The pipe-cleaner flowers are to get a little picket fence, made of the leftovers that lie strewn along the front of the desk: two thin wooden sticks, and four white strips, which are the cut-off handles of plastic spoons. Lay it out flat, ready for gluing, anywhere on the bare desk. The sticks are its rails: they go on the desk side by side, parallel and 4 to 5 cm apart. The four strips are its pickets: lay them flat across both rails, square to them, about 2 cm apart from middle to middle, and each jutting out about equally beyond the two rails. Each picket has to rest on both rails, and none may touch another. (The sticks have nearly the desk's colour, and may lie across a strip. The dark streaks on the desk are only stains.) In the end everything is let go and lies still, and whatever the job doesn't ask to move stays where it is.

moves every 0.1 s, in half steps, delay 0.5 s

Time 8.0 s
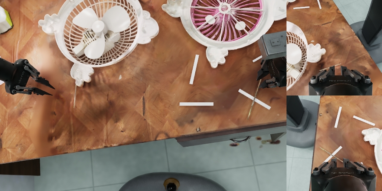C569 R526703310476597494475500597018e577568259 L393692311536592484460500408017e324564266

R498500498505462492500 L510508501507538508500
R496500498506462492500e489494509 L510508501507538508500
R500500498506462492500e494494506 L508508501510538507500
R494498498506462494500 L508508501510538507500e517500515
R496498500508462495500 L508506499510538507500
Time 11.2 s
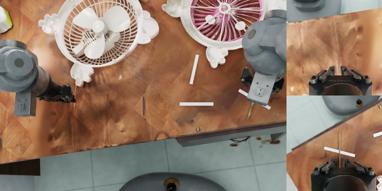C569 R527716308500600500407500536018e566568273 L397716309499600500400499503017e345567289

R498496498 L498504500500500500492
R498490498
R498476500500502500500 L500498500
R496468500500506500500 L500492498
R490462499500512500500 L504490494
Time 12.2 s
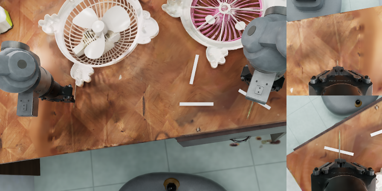C569 R526710308501600501409501541001e567565272 L397716309500600500400500504002e345568289

L506484496
L502484498
L502484500
L502486498
L502486498
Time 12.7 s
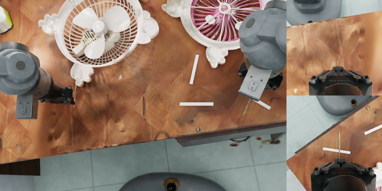C569 R525707308501600501411500545001e568563270 L399713307500600500400500504002e345566289

L502488498
L502488500
L500490500
L500494500
hold
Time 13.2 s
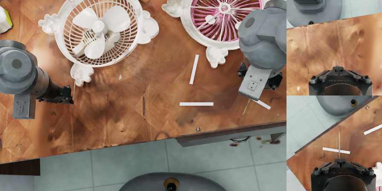C569 R525707308501600501411500545001e568563270 L399710307500600500400500504002e344564287

hold
hold
R486500501500506500500
R472500500500514500500
R448500501500520502500
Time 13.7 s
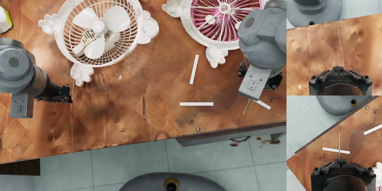C569 R525707308501600501411500545001e567564271 L399708307500600500400500504002e343563287

R434502500500524502500
R440502500500520500500
R438502500500518500500
R432502502500520500500
R428502501500520500500
R428502501500522500500
R428502503500522502500
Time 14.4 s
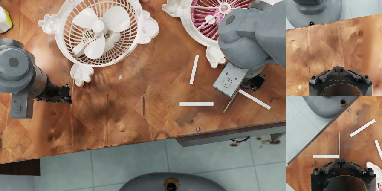C569 R513707309501600501421500561001e563566276 L399708306500600500400500504002e343563287

R432502504500520502500
R434506504500524500500
R430510504500528500500
R448508505500520500500
R456512505500522500500
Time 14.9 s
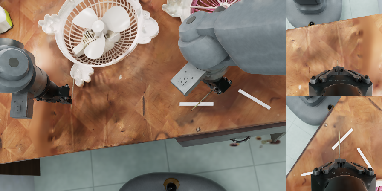C569 R495707309501600500435500576001e555571283 L399708306500600500400500504002e343563287

R453518507502530500500
R454522501500532502500e465522520
R464522500500534502500e446486525
R486516507502526498500
R497510510502518496500
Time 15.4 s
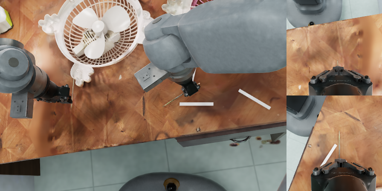C569 R480708310501600500454501589001e547577290 L399708306500600500400500504002e343563287

R501514508502510498500e463478512
R505518508e465480512
R510516507
R508512505
R504508504500500498516e476484506
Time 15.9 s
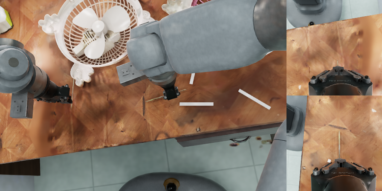C569 R471712310499600499479501598001e538578294 L399708306500600500400500504002e343563287

R504506500500500500516e469476508
R507500508502498498513 L505500484500508500499
R510500507 L508500470502516500499
R502492502 L517502447500522502499
R504484504 L528502434498526500499
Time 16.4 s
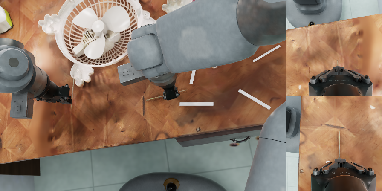C569 R471716310500600499480501598003e532575296 L399708306500600500400500504002e343563287

R504482502e484468499 L528502438498524500499
R514476503e488456495 L542502469498522500499
R530470506502496498500 L562502498500524500499
R536468506 L569500516500524500499
R550480499500496500500 L562502526500524500499
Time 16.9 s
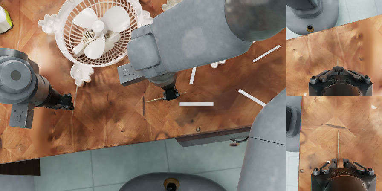C569 R472714311501600500479500598016e529570296 L403708299499600501402499519002e346562288

R566488496500494500500 L562502538502524500499
R579492493498494498500 L561504542502524500499
R546494495 L538504527500514500499
R548498507500498500500 L534502526500512500499
R559500514500494502500 L546502529500520500499
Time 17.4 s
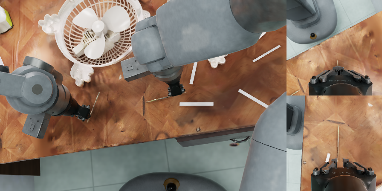C569 R478708312500600501476499597016e531562294 L417708297499600500408499539002e357563295

R581500519500496498500e527482482 L560502540500524498499
R549500515 L535502524500514500499
R547500517502498498500 L531502524502512500499
R559500522500494500500 L539502525500520500499
R576498529500496500500 L552502531500524500499
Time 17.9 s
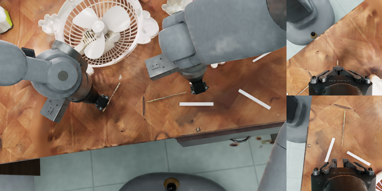C569 R492707312500600500471500596016e538558290 L429708304499600501416499555002e368563300

R549498523 L531502522500514500499
R547498523502498498500 L527504520500514498499
R556498528500494500500 L531506520500520500499
R574498535500496498500e529504484 L543506523500522500499
R574496541502496498500e529508486 L543508523500524500499
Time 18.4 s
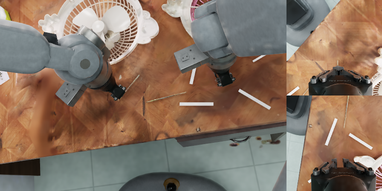C569 R506707316500600500467500594016e543556287 L440708311499600500427499569002e378564303

R564498540500494500500 L539512523500526500499
R554500534 L533510518500522500499
R546500531502496500500 L527512514500522500500
R540500527500494500500 L523512510500522500499
R537500522500496498500 L520512505500518500499e536496500
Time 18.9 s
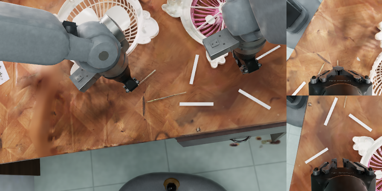C569 R520706323500600500462500593016e548556284 L448709316499600501441499581002e385566304

R525500518 L514508505500512500500e532490498
R519500511500496500500 L507508508502514500499
R519500511 L505508508502516500499
R519502509500496500500 L508508503500516500500
R516502507 L506508500498512500499
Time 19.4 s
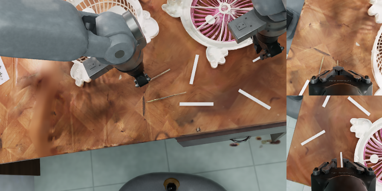C569 R531706331501600501457500591016e550557283 L455711318500600500458500591002e392568305

R514502505 L502508500498510500500
R512500505500498500500 L502506500500508500499e518494499
R512502505 L504508498500508500499e520494499
R512502505498496498500 L504506500500512502499
R512502505 L502506502500512502500
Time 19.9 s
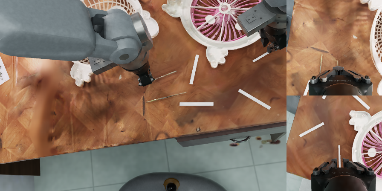C569 R534706334500600501454499589016e550558283 L458712319500600501470499596002e397568305

R506500502 L502502502500506500499
R504500498
R502502498
R502502498
Re508502497
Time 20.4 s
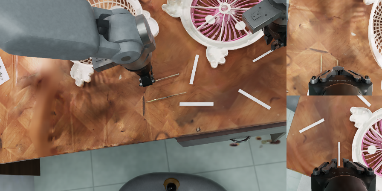C569 R536706335501600500452500588016e550559284 L458713319500600501479499598002e400567305

Re508502497
hold
hold
hold
R494520500 L498502498
R488542499 L496504494
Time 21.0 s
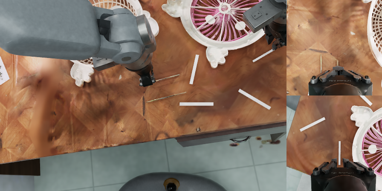C569 R537706335501600500452501588016e550559284 L458714319500600501480499598002e400567305

R490546495 L494506494
R494536498 L495506492
R500522502 L496510494
R500516500 L498514494
R500510502 L498514496
R498508500 L500512498
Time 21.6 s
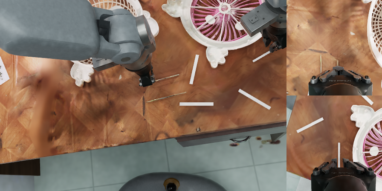C569 R535712335501600500452501588016e550563285 L458714319500600501480499598002e400567305

R498504502502500502484 L500508498500502500516
R500504500502500502484 L500504498500502500516
R500504496500500500491 L500502498500500500512
R500502496
R500494496 L500490498
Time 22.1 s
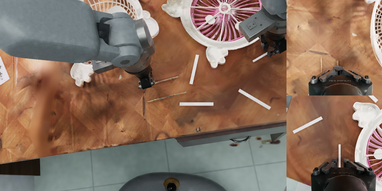C569 R535716335501600500452500588016e549566287 L457716319500600501480499598002e400569305

R498488496 L500480496
R498476498498498500499 L489460489500500500540
R498466500500494500499 L475448480500500500540
R494464500502490500499 L462446472500502500540
R494468496500488500499 L458450465500502500540
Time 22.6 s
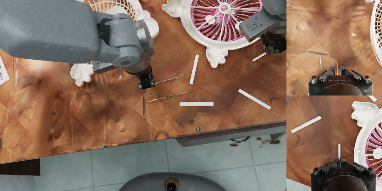C569 R535716335500600501452499588003e549566286 L457716318500600501480499598016e399567305

R492470495500486500499 L454452461498500500540
R496482498500492500499 L472472474498500500532
R498492500e508500495 L468478474500500502517e489460485
L454474465500500500506e483452479
L442468460
